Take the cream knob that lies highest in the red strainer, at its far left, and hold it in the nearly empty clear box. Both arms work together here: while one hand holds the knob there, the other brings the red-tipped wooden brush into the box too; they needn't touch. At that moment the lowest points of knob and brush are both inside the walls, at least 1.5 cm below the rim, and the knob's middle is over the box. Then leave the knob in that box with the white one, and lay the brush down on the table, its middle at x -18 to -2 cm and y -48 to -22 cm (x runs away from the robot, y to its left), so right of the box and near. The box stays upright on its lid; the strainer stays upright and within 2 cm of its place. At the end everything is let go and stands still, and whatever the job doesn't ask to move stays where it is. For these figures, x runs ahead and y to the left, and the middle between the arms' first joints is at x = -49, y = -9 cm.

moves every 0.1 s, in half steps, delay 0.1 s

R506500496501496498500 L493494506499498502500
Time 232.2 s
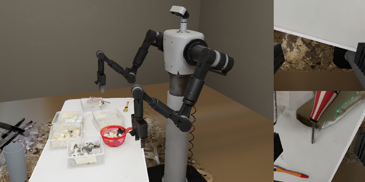C520 R428695787498600500467500595080e489676817 L506698582504600500465502594080e567677604

R509498493503492499500 L494492511500494500500
R520500486504482499460 L480482525497488501486
R531500479505474498460 L468474535496484505486
R542500473508466495469 L454470549495480507494
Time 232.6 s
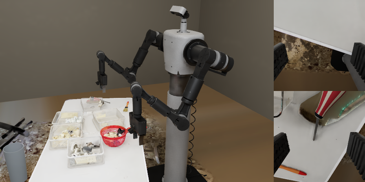C520 R433695784500600502456498590045e489676818 L501693586502600497457503590068e562675608

R548500468508462495487e494494517 L446468555495476507500
R555502465508456495494e494494517 L438472565495474509500
R557502466511452493500 L435480568493472508500
R564504459511452493500 L433488571493472508500
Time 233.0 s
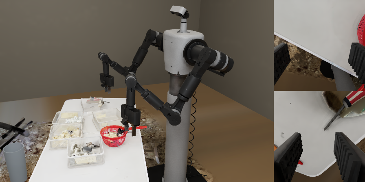C520 R445696777504599509429497570035e489676819 L488687598496600492439505579067e553672618

R567506456511450493500 L433492571492470510500
R567510456511450493500 L437496568493470508500e474482531
R565514456509452493500e491492495 L439498567495470509500e475480516
R565516458508456495500e491490495 L447500553493472508500
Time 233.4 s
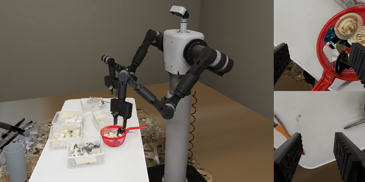C520 R458698769505598517410497543034e490675817 L474685611492599485424503565067e547668627

R561514461510458497500 L452504549493474508500
R557514461508464496500 L465508543493476506500e485488507
R552514462506470496500 L475512533494478504500e489490490
R543514469503478497500 L488516510495484502500
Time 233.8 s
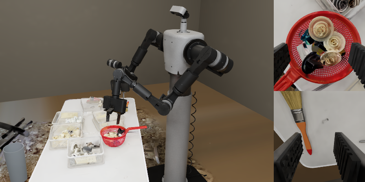C520 R471701761503597524401499516034e490675815 L464685621488597479413500549067e543665631

R537512473503486499500e496494488 L499518504497488503500
R526508482502494501500e491492495 L504516501497492501500e505504470
R512502490 L506514500e501500456
R504500495 L506508489
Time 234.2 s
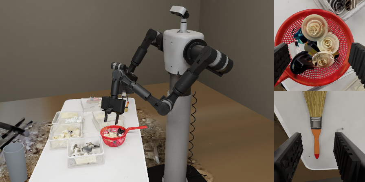C520 R478704757502597525400501507034e490674812 L462687623488596475410500543067e542664628

L507506494
L507506498
L507508498
L504506499
L503502499
hold
R500504500 L501502498
R502508501 L501504498
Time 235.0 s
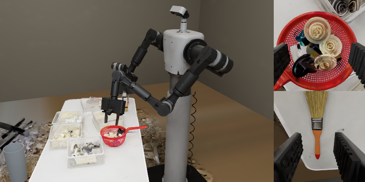C520 R478704756502597525400500507034e490675812 L462688622488596475409500542067e542664625

R504516506498500499500 L502512494
R504522506 L502520490500498500500e504500459
R505530510496500499500e498500533 L500530487e506500449
R505532510494502500500e498500540 L500534477
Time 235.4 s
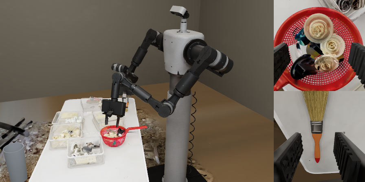C520 R479707756502597523400500507034e491675814 L463691621489596476409500541067e543665622

R500536517496502501500 L498540482
R502538513496500501500 L497544484501498498500
R502536513496500501500 L498544487e510504472
R502534513496500501500 L498544487e512504468
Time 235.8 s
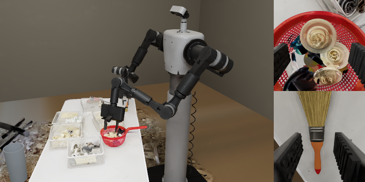C520 R479715758502598519400500508034e492676822 L461700618488596476408499540067e545666617

R502530511496502501500e498496535 L498538482
R502528511e494492534 L498534489
R498520512498500499500 L500524494
R500512506 L501516496
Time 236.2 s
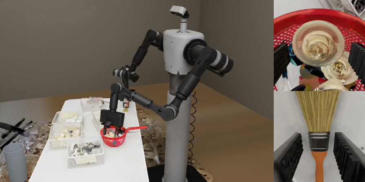C520 R479720760502599516400500508034e493676828 L461706616488596475409499540067e547667613

R501506504 L499508497e502498484
Re493496506 Le499496485
Re492494504 L500500494
L501500498
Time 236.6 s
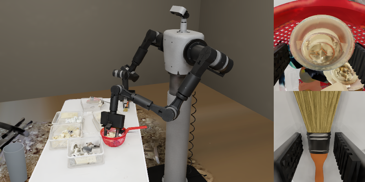C520 R480722760502599515400501508034e493676829 L461708615489596475408500540067e547667612

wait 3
R499502502 L498496499
R499506504 L494492498
R499504502499500502466 L494496498499500502473
R500500500499500502466 L498498499499500502473
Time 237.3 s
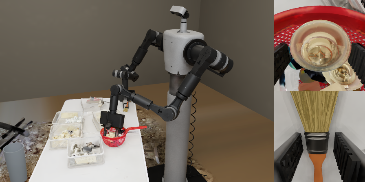C520 R479722761502599515400501508029e493676830 L461707615489596475408500540062e547666612

R500500500500498500478e492494504 L502500501500500500482
R500500500500500500478e490494503 L500500500500500500483
R499500502500500500478 L500500500500500500483
R497490501 L500492500
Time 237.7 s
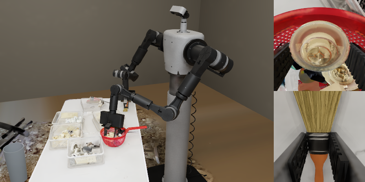C520 R480722761501599515400500508023e492675830 L461707615489596475408500540058e547666611

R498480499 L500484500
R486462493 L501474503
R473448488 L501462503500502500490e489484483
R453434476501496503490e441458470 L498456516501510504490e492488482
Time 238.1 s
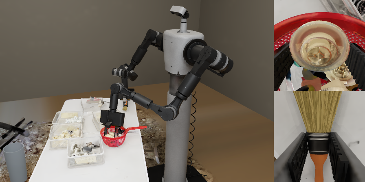C520 R477715761502599516400501508023e487672827 L461703616489596476409500541058e546665611

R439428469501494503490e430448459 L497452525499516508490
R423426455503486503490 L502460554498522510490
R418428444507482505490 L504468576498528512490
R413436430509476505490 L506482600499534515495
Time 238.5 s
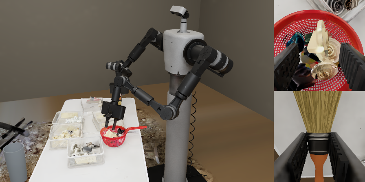C520 R465703754500598518400500500023e477664819 L460694623480595476415495552044e546665610

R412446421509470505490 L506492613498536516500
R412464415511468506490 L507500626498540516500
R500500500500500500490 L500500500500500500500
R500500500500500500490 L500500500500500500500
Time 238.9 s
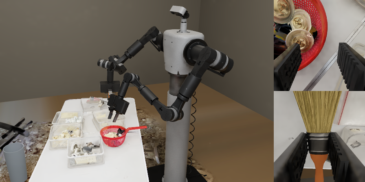C520 R450695741493597523402497483023e467651803 L462692643466592481429488570041e548668614

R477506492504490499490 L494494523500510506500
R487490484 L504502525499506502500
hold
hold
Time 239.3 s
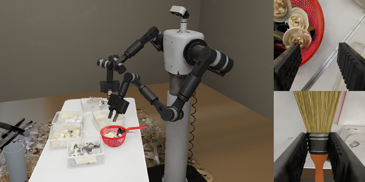C520 R448695740493597524402498480023e467651803 L461692644464591482431487571041e548668614

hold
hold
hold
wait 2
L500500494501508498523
